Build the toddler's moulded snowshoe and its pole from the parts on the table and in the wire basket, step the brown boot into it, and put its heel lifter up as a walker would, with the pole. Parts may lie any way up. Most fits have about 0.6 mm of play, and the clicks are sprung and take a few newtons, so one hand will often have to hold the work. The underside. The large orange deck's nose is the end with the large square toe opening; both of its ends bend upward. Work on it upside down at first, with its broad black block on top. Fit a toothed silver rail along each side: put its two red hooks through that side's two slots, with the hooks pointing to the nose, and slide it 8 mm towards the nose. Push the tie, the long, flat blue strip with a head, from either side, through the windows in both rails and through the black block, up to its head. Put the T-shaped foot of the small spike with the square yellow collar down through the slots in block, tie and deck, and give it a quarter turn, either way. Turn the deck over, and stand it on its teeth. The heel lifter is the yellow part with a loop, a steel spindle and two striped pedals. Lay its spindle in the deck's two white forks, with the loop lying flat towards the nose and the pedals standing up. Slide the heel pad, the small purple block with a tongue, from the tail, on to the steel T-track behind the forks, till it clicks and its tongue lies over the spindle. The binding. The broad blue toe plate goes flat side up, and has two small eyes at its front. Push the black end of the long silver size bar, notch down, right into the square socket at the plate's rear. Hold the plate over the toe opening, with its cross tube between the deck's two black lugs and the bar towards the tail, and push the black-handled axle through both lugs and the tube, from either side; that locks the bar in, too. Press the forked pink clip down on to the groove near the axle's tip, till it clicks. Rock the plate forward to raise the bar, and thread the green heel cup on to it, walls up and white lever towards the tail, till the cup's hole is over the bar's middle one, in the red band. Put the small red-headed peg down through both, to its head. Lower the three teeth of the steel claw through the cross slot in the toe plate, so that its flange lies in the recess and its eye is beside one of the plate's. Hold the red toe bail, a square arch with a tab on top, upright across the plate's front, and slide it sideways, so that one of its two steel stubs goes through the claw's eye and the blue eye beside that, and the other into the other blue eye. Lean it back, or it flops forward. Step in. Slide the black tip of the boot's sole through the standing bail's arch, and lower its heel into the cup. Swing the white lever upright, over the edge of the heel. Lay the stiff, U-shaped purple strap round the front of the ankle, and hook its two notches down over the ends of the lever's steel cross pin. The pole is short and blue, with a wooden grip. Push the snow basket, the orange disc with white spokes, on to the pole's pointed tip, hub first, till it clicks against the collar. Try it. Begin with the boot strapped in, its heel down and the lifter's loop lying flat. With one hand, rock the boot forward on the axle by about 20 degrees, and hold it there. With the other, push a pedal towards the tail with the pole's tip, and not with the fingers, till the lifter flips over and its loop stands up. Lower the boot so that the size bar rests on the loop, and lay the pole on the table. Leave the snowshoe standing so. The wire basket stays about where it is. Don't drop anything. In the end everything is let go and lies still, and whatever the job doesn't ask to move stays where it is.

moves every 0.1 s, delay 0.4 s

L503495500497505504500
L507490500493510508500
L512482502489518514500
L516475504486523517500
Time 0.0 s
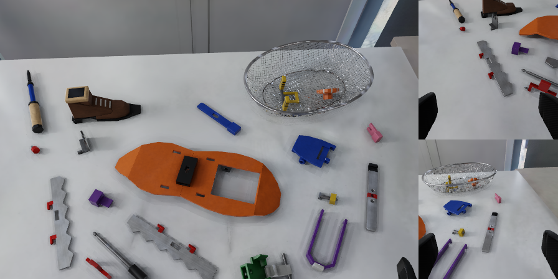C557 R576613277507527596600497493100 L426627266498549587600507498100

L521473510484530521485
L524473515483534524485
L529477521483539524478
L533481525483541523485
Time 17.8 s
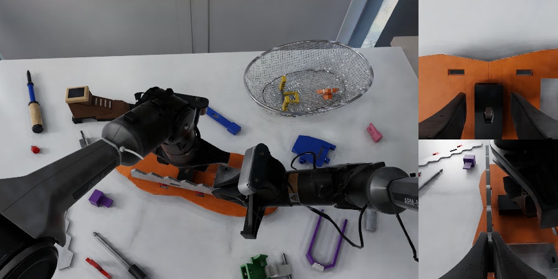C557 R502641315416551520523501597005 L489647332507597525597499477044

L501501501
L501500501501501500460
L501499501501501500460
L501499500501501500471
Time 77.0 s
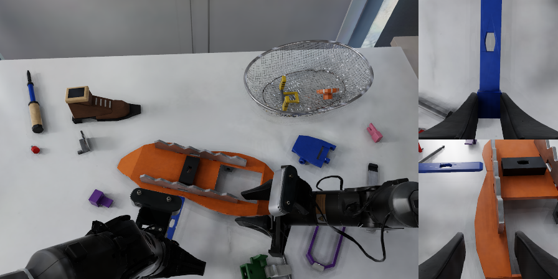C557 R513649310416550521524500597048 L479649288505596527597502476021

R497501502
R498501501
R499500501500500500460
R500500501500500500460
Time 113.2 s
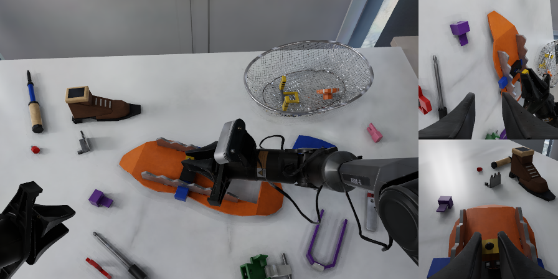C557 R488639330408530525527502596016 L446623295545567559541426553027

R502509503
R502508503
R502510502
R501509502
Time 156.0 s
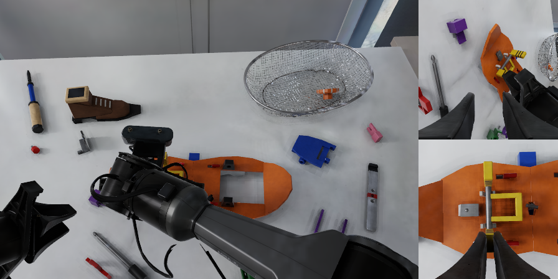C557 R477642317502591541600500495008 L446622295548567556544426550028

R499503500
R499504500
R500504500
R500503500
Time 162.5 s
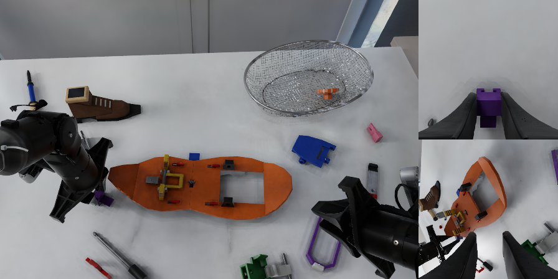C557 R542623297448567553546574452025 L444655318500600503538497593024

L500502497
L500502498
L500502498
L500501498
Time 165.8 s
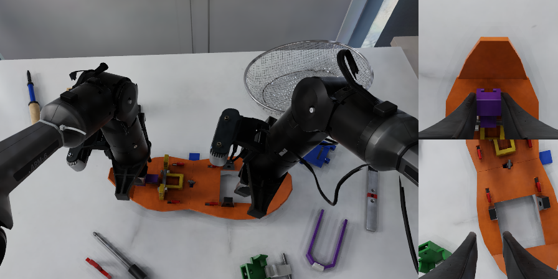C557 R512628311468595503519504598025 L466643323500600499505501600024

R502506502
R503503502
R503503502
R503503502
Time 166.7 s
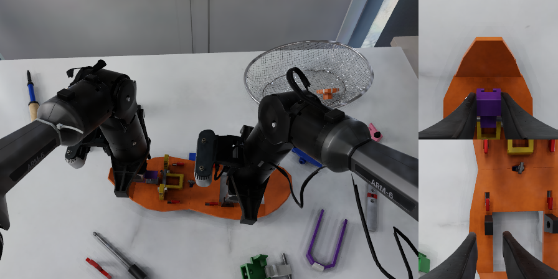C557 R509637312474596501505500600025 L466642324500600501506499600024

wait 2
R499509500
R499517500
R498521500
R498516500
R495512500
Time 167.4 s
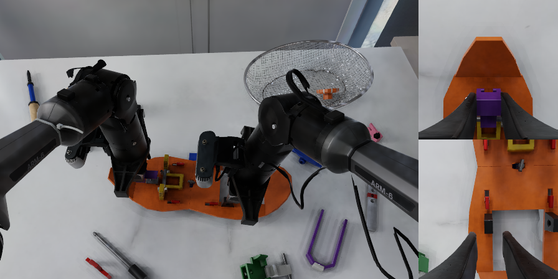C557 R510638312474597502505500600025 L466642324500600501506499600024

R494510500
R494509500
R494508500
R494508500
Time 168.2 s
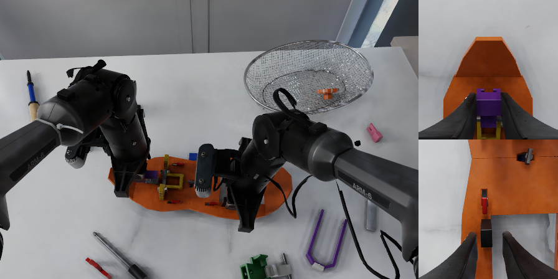C557 R510647313476597502506499600025 L466642324500600501506499600024

R496500499500500502475
R497499499500500502488
R497499499500500501491
R497499499500500501491
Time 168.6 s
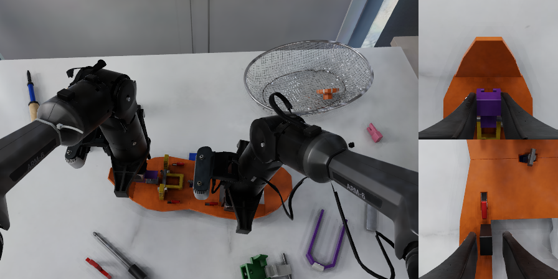C557 R509649313476597502506499600019 L466642324500600501506499600024

R497499499500500501491
R497499500
R497499500
R498499500
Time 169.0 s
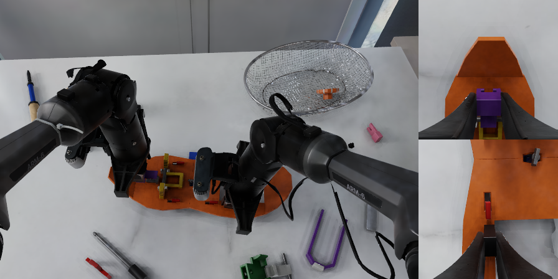C557 R509650313476597502505500600010 L466642324500600501506499600024

hold
hold
L498500501500500501490
L496500502500500502490
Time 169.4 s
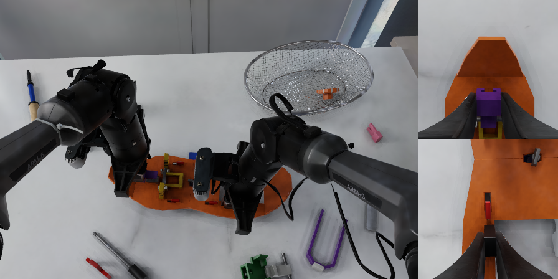C557 R509650313475597502506500600010 L466642324500600501506499600024

L497502502
L498505502
L499505500
L499505500
L499506500
L499506499
L499506499
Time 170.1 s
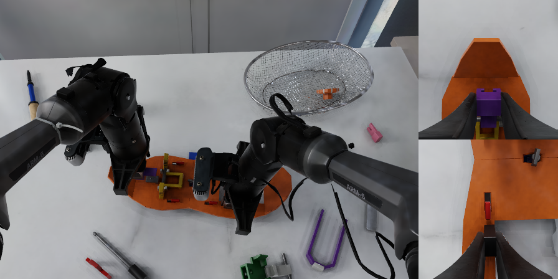C557 R509650313475597501506500600010 L466641326499600502506498600024

L499505499
L499503499
hold
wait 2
L499500498
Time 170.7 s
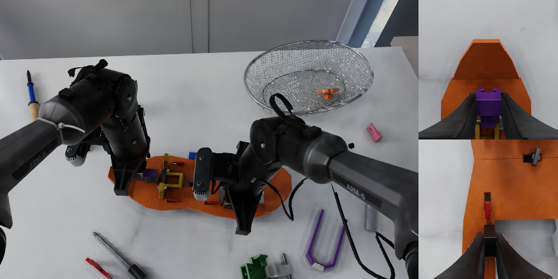C557 R509650313475597501506500600010 L466642325499600501506499600024

L499499497499499499490
L499499497
L499499497
L499499498
L499499498
L499499498
L500499498
L501498499
L501498500
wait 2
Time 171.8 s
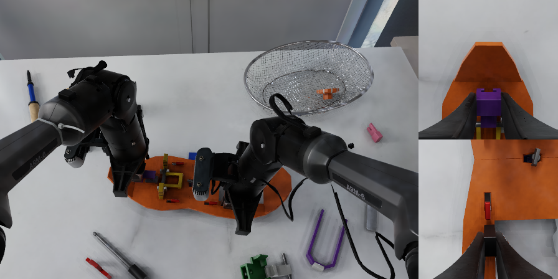C557 R509650312475597501506500600010 L465643325498600500505500600024

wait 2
L500500501
L500501501500501501490
L500502501
L500504502
L501505501
L501505501
L501506501
L500507501
L500510501
L500512501
L500513500
L500514500
L500511500
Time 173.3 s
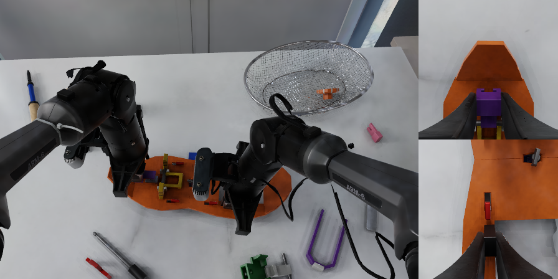C557 R509650312475597501506500600010 L465643325499600500505500600024

L500509500
L500507500
L500506500
L500506499
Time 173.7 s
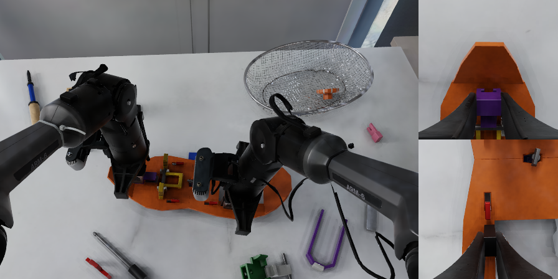C557 R509650312475597501506500600010 L465645325499600501505500600024

L500506499
L500505499
L500504500
L500502500
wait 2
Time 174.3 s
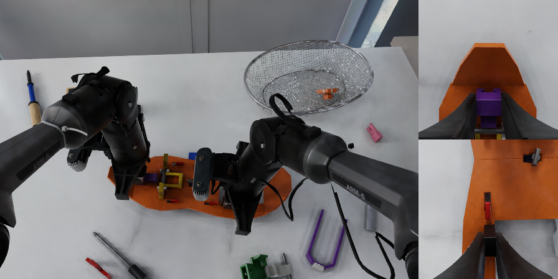C557 R509650312475597501506500600010 L465646325499600500505500600024

L500500500
L501498500500500499490
L504498499
L507499498
L509499498
L511499498
L513499498
L514499498
L513499498
L512498499
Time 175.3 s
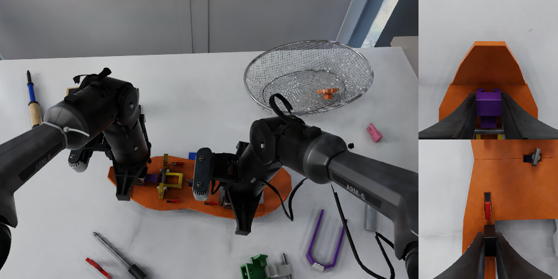C557 R509650312475597501506500600010 L466646325499600500505500600024

L511498499
L512499498
L512499498
L511499498
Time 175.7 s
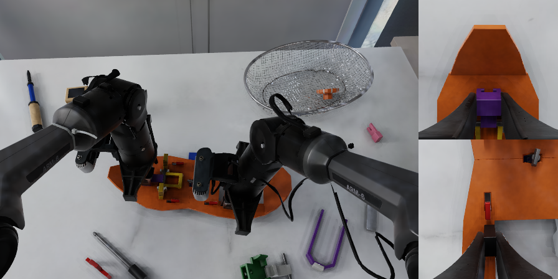C557 R509650313475597501506500600010 L469646325499600501506499600024

L510499498
L512499498
L513499497
L514499497
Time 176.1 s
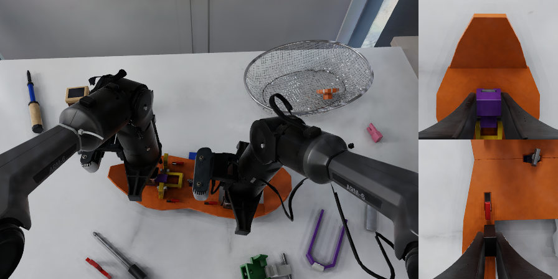C557 R509650313475597502506500600010 L470646325498600501506499600024

L516499497
L517499497
L516499497
L517499496
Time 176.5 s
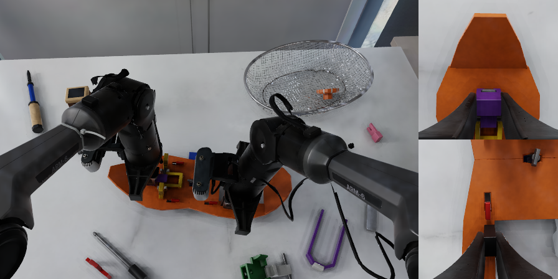C557 R509650313475597502506500600010 L471646325497600500506500600024

L518499495
L519499495
L500500500500500500490
hold
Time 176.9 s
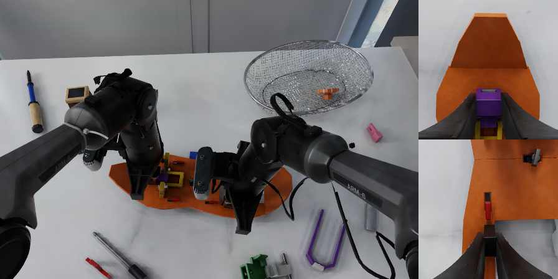C557 R509650313475597502506500600010 L471646325496600501506499600024

L502500499
L502500499
L502500499
L502500499
L502500499
L502500499
L502500499
L502500500
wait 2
R501500500 L499498499
R503500500 L495496498
R503500499500500500519 L496497498500500499520
R502500500500501500519 L497497499501500500520
R507487500499502500514 L495486495499504496516
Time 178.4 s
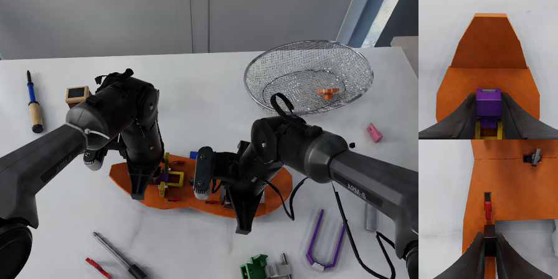C557 R509650313475597502507500600010 L471646325496600501506499600024

R515475501498504499500 L492473491498507493500
R528457502497509498500 L487462482500516485500
R539445502497513497500 L481456476502522478500
R560458505496530496506 L476456470508527473500
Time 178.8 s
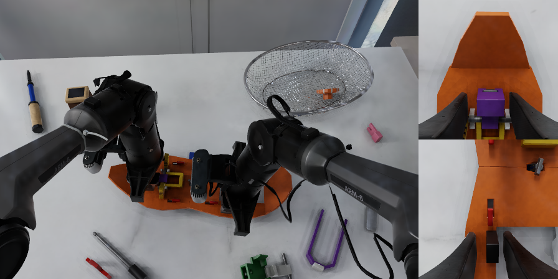C557 R507649312474597502502498600027 L471647324497600500506501600042

R575477508495545494506 L477457470515528469500
R584496507494556494506 L477461471524524471500
R587506504493560495500 L476464472531521474500
R585508500496561496500 L473470475537515481500
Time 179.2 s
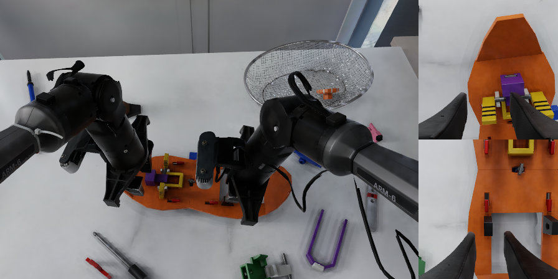C557 R511635313473596504506497600029 L468637317516599497523499597042

R583508496497561497500 L469475477541510487500
R581508491499560498500 L466484480540504495500
R579509487500560499500 L464490482539500501500
R577510482501560500500 L468496485531497505500
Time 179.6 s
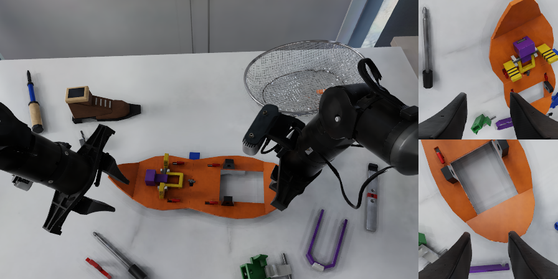C557 R533631316482598513555500583035 L462626305548587512541466585042

R575511479502560501500 L473498488525497508500
R567517478503555501500 L483497494515498506500
R559523478503550501500 L491496498509500504500
R541532486502533500500 L496495501504500501500
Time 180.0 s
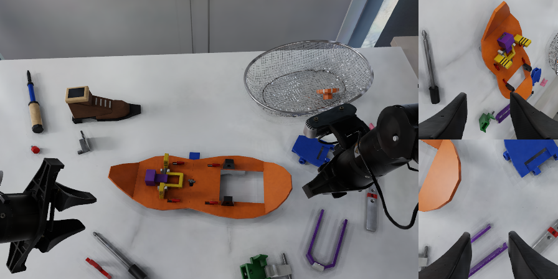C557 R555633314494598520593499537036 L452622297554572543541433562042

R527538493500520500500 L498495501
R517528497499510500500 L498496501
R513518496498507500500 L499496500
R512509494498506499500 L499496500
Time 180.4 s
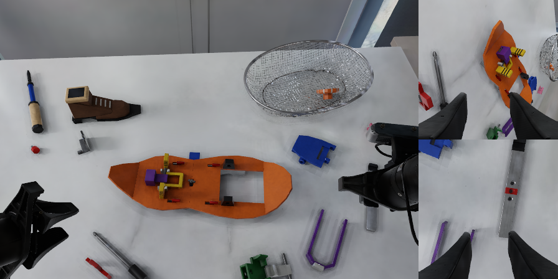C557 R573638310504597525599500484036 L447623294548568555543427552042

R511507493497506499500 L500497500
R511507492497506500500
R511507491497506500500
R509506492497505500500
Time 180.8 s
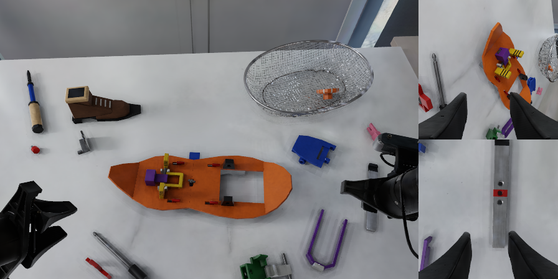C557 R575645310506596527597501477036 L446622294548567556543426552042

R506504495498504500500
R503502497
R501501498
hold
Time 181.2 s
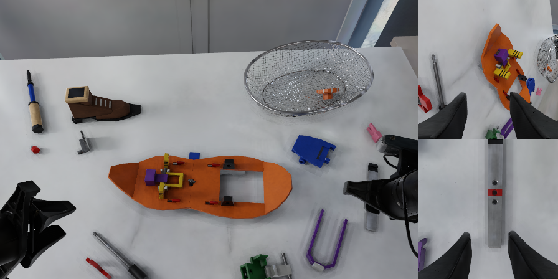C557 R577646310507596526596500474036 L446622294548567557543426551042

hold
hold
R500503499
R500506500
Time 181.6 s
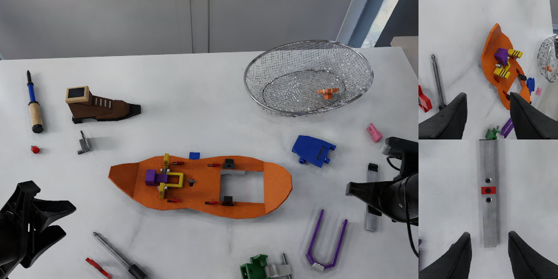C557 R578646309508597525596500471036 L446622294548567557543426551042

R501509500
R501509502
R501508504
R501508505
R500508505
R500507505
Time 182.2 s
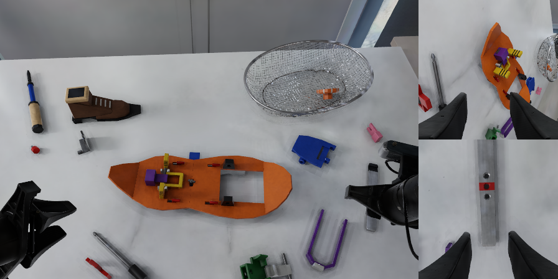C557 R578648308508597522596499471036 L446622294548567557543426551042

R500507505
R500507506
R501507506
R501507506
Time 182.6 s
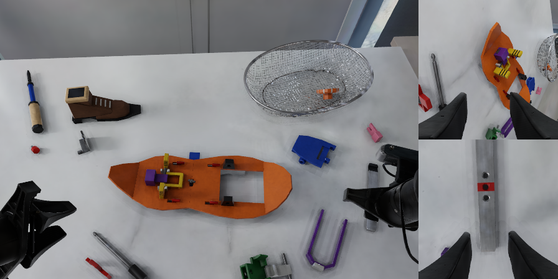C557 R579651308508597522596499471036 L446622294548567557543426551042

R501507506
R500506505
R500507505
R501507505
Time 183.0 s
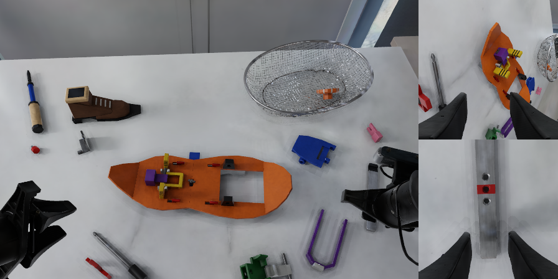C557 R579654309508597522596499471036 L446622294548567557543426551042

R500505505
R500504505
R500504504502499500500
R500504504
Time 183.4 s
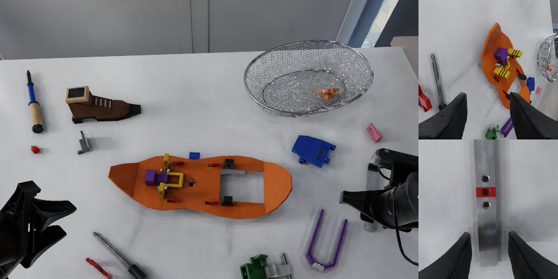C557 R579657309508597522596499471036 L446622294548567557543426551042

R500500500500500500500
R500500500
hold
hold
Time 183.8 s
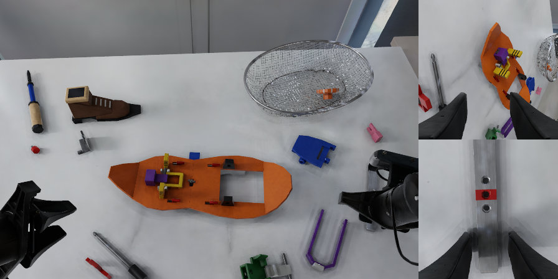C557 R579658310508597523596499471036 L446622294548567557543426551042

R500500500500500500464
R500500500500500500464
R499500500500500500479
R499500500500500500483
R499500500500500500483
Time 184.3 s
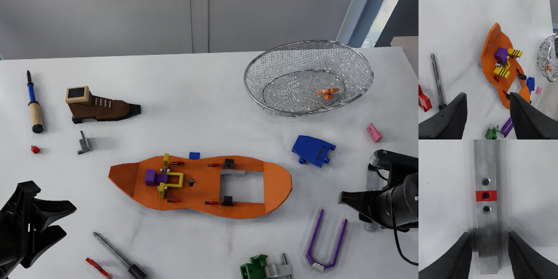C557 R579658310508597523596499471029 L446622294548567557543426551042

R499500500500500500483
R500483499 L492505502501502508500
R501465498499501500490 L485510504502504516500
R491445500499502504490 L471514511505506528500
R481433507502503508490 L461516516508508537500
R451442514504508520490 L453509526512510544500
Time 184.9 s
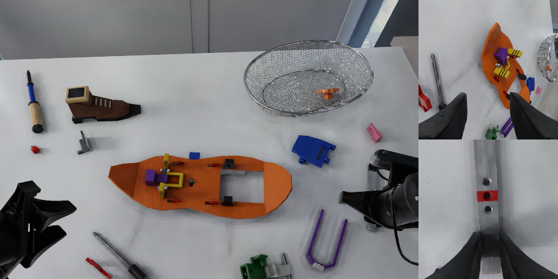C557 R579658310508597523596499471018 L446622294548567556544426551042

R425456518504513530490 L451502533515512547500
R407464519502515537490 L456489542520514547500
R402464519502515540490 L462480547523516546500
R403459518500515541490 L476469552526519544495
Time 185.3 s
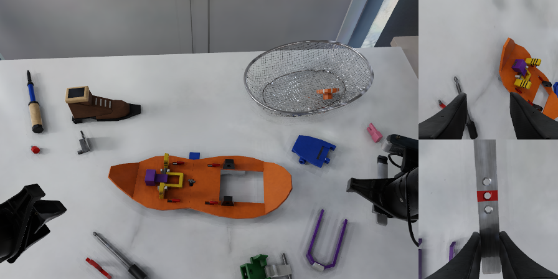C557 R577644309504598519594502467018 L438625297532576556568440543042

R405455516499514541490 L487462555528522542495
R407449514497512541490 L506457554530525539500
R410444512495511542490 L514458549528524535500
R439457509497507529490 L517468536522521524500
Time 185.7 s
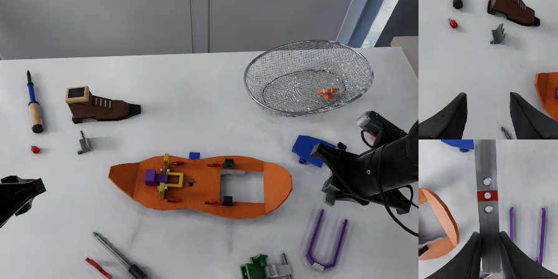C557 R548633313471594520581535452018 L424622308504574567595476520042

R446456507496506528490 L533469532522525521500
R445451507496506529490 L550469532524531521500
R447450506496506529490 L570472528526538521500
R454452504496505526490 L583477521526542520500
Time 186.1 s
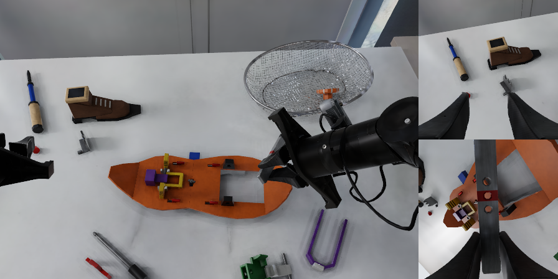C557 R523621316442578522556558441018 L423612323496555583599514496038

R472467503498503517490 L593490505523546516500
R487479504500502509490 L598500492521549514500
R495487503501501504490 L596510476516550509500
R497489503502500503490 L594516464513551507500
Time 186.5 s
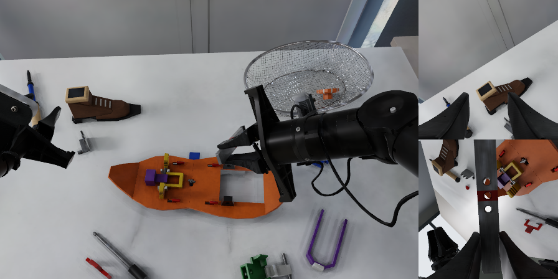C557 R503608316421558522530567432018 L438602335516534593583545469038

R497489503502500503490 L584519455509547503500
R497490503502500503490 L575521451505544501500
R498491502 L560516470503529499500
R499494501 L548510491501516498500
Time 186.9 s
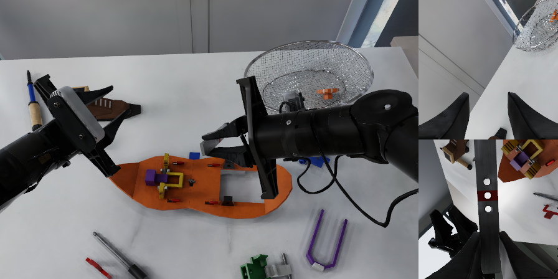C557 R499604317417551522523567429018 L467603334558523578550566444038

R499497500 L529504501500506497500
L515501501500502497500
L505500500
L503501500
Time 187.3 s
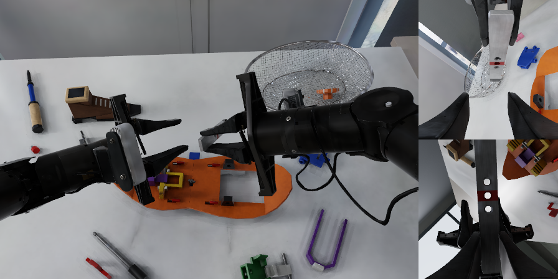C557 R498602317416549523521568429018 L491610324584522550521571433038

hold
hold
hold
L502499498
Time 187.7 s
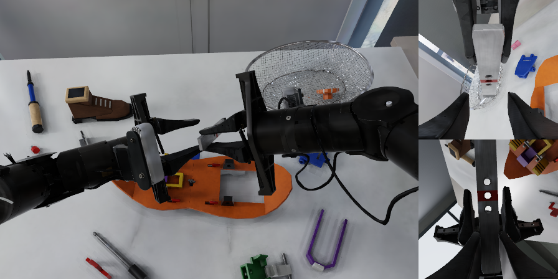C557 R498601317416549523521568430018 L496610325586521547519572433038

L501499498
L501499498
hold
hold
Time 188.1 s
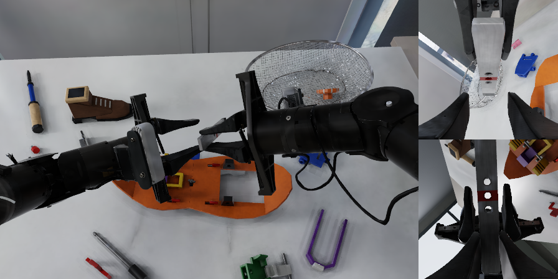C557 R498601317416549523521568430018 L496611325586521547520571433038

hold
hold
hold
L507500501499500501500
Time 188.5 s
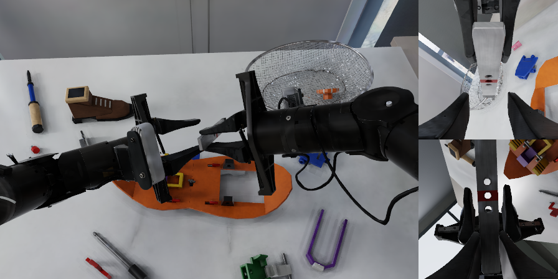C557 R498601317416549523521568430018 L496610325586520547521571433038

L512499502
L511498503
L509500507
L507502509499497501500
L507503509499497501500
L507502508
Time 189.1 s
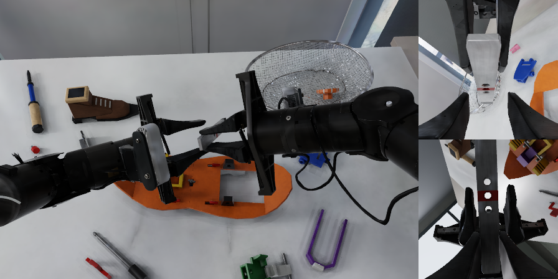C557 R498601317416549523521568430018 L499610324587519545519571432038

L507502508
L506501508
L504501507
L503501507
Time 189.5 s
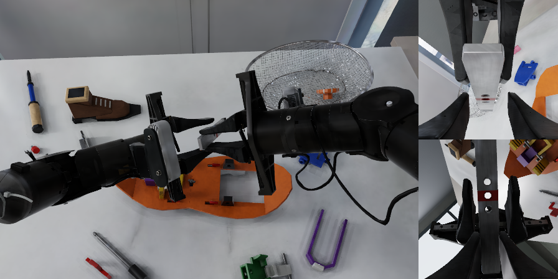C557 R498601317416549523521568430018 L502610326587520546520570432038

L501501506499499501462
L499501505499499501462
L498501504499498501477
L499501503499499501483
